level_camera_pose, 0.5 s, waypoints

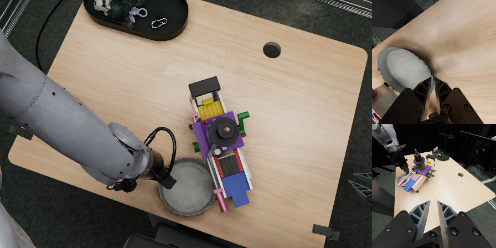R 327 735 108, -56 64 52, 68 -1 73, 14. L -46 918 165, 36 93 4, -71 25 66, 6. Camera 937, 0 96 29, 100 0 0
R582684277444564552568499573014 L489729291536593504429525566006

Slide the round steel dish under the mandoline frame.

L487729293535593507424524560000
